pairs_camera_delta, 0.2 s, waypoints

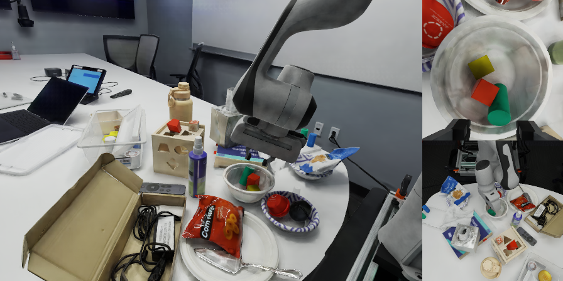R 140 58 709, -28 82 49, -93 -35 6, 41. Camera 459, 6 -89 -44

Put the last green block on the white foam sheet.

position x=-6 y=-1 z=+5 rotation rx=+0.0 ry=-0.4 rz=+0.6 grip=-1
